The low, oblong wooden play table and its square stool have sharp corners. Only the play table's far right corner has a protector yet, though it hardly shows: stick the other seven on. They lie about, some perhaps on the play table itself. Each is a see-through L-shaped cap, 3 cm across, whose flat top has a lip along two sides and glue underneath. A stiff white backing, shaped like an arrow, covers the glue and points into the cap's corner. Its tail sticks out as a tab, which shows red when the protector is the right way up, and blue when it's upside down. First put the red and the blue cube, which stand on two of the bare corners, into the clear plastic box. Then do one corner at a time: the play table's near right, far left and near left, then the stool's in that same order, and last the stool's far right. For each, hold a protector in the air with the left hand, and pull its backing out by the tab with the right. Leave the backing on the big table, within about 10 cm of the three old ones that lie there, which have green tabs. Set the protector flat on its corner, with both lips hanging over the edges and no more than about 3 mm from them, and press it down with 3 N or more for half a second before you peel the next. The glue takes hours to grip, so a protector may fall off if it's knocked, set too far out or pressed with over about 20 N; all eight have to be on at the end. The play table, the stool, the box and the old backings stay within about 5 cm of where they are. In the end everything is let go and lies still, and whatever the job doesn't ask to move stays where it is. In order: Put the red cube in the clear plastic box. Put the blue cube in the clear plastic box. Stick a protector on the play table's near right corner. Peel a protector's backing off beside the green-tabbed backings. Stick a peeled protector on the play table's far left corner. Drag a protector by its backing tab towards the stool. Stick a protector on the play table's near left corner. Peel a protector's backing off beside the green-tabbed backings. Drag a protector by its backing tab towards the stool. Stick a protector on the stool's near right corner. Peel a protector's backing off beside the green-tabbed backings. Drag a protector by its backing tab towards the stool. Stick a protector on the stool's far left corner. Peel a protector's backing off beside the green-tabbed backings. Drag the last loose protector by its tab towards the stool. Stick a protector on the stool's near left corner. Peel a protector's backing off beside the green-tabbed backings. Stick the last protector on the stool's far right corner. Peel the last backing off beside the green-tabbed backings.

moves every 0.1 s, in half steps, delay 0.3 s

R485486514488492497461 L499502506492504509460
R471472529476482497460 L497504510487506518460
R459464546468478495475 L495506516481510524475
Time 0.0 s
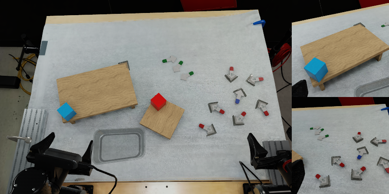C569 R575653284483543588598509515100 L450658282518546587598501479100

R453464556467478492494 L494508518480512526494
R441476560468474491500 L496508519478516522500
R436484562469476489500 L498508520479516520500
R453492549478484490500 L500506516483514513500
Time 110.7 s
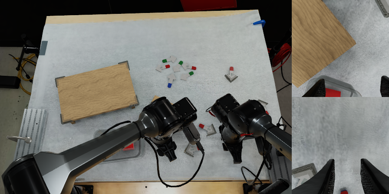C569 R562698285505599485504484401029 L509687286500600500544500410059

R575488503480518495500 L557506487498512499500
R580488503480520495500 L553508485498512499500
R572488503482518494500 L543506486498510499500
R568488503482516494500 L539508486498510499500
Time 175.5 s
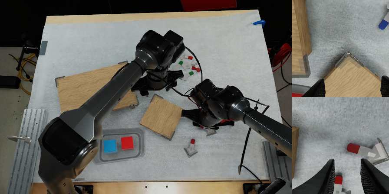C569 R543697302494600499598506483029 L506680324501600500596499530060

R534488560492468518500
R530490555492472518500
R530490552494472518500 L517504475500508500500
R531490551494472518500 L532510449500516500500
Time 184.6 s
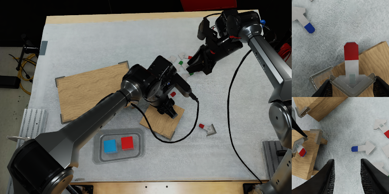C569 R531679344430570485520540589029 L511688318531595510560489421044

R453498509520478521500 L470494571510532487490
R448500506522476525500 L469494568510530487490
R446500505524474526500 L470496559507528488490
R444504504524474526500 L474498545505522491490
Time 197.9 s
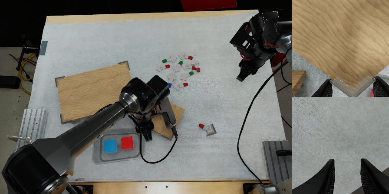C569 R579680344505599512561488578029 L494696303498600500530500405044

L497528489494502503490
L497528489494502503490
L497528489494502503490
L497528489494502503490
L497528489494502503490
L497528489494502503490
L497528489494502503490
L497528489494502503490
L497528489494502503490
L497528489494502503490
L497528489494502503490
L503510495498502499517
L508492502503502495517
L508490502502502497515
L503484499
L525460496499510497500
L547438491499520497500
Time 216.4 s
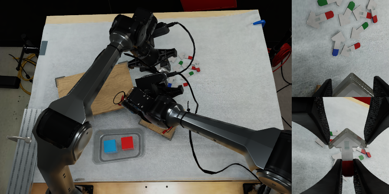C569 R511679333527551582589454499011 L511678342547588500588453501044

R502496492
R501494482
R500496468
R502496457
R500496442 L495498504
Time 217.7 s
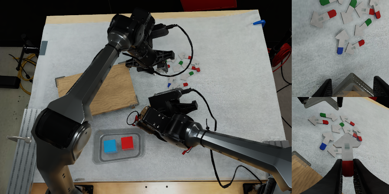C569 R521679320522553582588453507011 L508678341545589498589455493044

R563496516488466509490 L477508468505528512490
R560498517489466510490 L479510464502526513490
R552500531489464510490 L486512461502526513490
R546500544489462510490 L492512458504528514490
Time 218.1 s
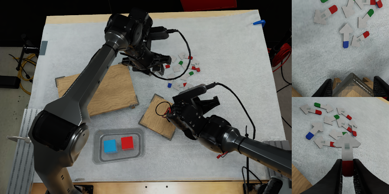C569 R534680321509560580588457522011 L505677339541591497589459478044

R540500549489464510490 L499512458505528512490
R527500560489464510490 L505512456503530511490
R517502570489462510490 L509512457502530513490
R507502574491464511490 L510512459502528513490
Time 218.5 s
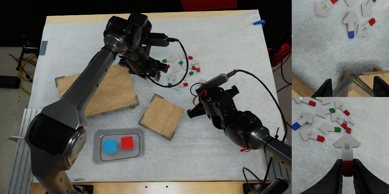C569 R546682326494566575584463539011 L502678335536593495587465465044

R494504578491462511490 L513512459504528514490
R482508582491462511490 L513514459505528512490
R476510576489464510490 L512512460503528511490
R463514571488464509490 L515512463503528511490
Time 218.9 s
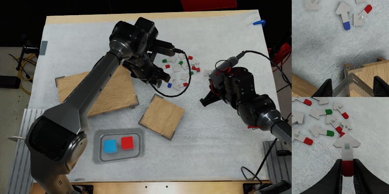C569 R552683337481571568578469554012 L503679331530595494583471452044

R451518567488464509490 L517512464505530512490
R447516559488466509490 L517514464505528512490
R441516553487466511490 L517514464505528512490
R433516551487464511490 L517514464505528512490
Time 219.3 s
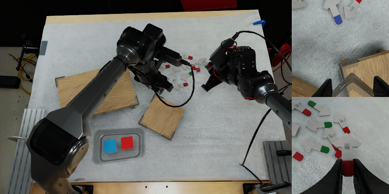C569 R549686350467573559568475569012 L505681327525597494577476440044

R431516545487466511490 L518512466505528512490
R428516543487466511490 L518512466505528512490
R423518543487464511490 L518512466505530512490
R427514538487466511490 L515514467505528512490
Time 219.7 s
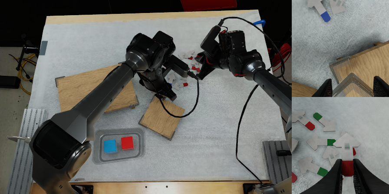C569 R541690361456576548557483580012 L508682323519598494568483429044

R432516532488468509490 L516516465505530512490
R438516526488470509490 L517516464504528514490
R446514521489474510490 L517514468505526512490
R455516513490478508490 L517514468505526512490
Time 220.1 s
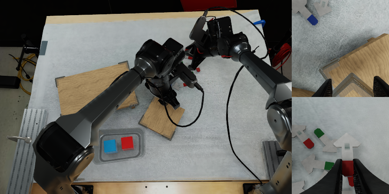C569 R532694369447577535545490589012 L511683319513599496558489420044

R464516506493482508490 L513516470505526512490
R468514502495484509490 L512516472503524511490
R469510501495486509490 L510516476501520510490
R473508498496488507490 L509516477501516510490
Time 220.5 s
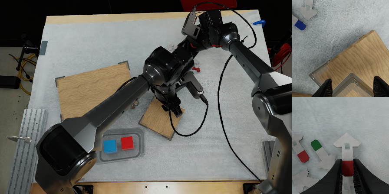C569 R527698374442578525535495594012 L513684316508600498547494412044

R477506496499490506490 L509516477501516510490
R481506493499492506490 L509518477501516510490
R481508493499494506490 L509518477501516510490
R480506495499494506490 L507518481499514509490
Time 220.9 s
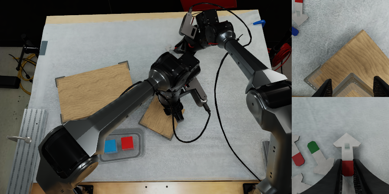C569 R525702375441578522531497595012 L515685313505600500539498408044

R480500495500494507490 L505518484499510506490
R481496496500494507490 L501518487497506505490
R481492496500494507490 L500516488497504505490
R482492494500494507490 L500514488497504505490
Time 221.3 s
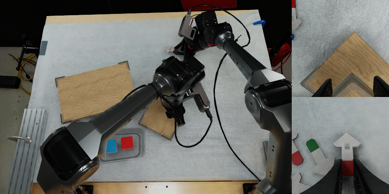C569 R525704375441578521531498595012 L517685311504600501533500406044

R482492494500494507490 L499514490497504505490
R484494495499494506490 L499512490497504505490
R490496497 L500510493
R496496500 L499504495
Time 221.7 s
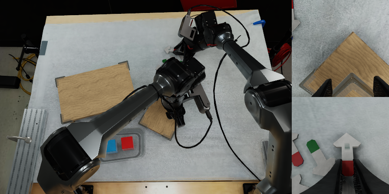C569 R524704375440577520530498595012 L517686311503600501532500405044

L498502496
hold
hold
hold
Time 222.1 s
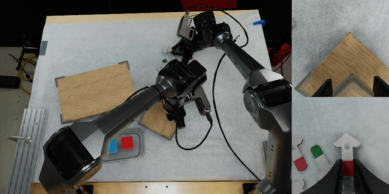C569 R522704375438576519528499596012 L517687310502600500531500405044

hold
hold
hold
R500502500500502500519 L529504510
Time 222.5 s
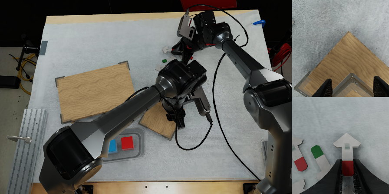C569 R522703375438576519528499596012 L517687310501600500531499405044

R500502500500502500519 L556508519
R500502500500500500514 L554508518
R500500500 L562508521
R500498500 L568508522
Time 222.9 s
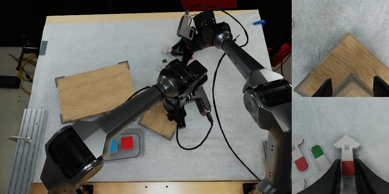C569 R522703375438576518528499596021 L519688311501600499530499405044

L554506518
R501476498 L534514509
R501456498 L518520506
R501444498 L515524506
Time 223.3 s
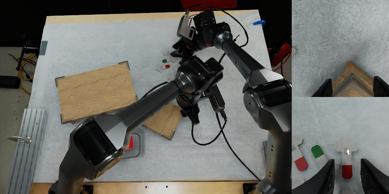C569 R522703375438576518528499596029 L529690314501600499529499404044

R499448502 L514516508
R499450502 L508508507
R499456502 L502502504
R500458500 L498500503
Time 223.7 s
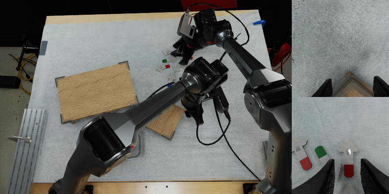C569 R522700374438577517528501596029 L531694314499600498529499404044

R500458500 L498496503
R500460500 L498492503505498496490
R500462500 L495492504
R500464500 L495492504
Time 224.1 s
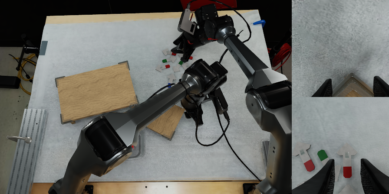C569 R522696374438577517528501596029 L531696314499600498529499404044

R500464500 L495492504
R499468502 L497494505
R499474502 L499492506
R500478500 L500492507
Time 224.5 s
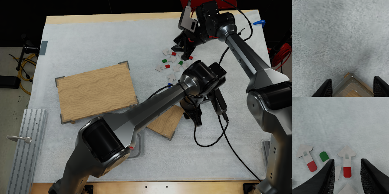C569 R522693374438577517528501596029 L530696313499600499529499404044

R500482500 L500492507
R500482500 L500492507
R500482500 L500492507
R500484500 L500494507
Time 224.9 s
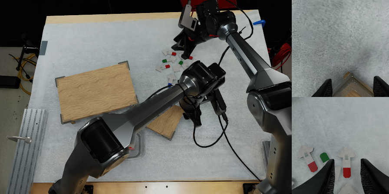C569 R522692374438577518528500596029 L530696313499600499529499404044

R500490500 L501496505
R500496500 L501498503
hold
hold
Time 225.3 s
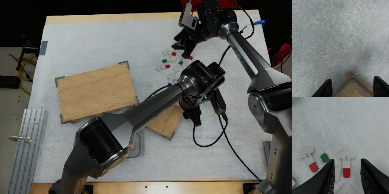C569 R522690374438576518528500596029 L530695314500600500530500404044

hold
L496500500
L489500498
L482502499
L479504497
L485506498
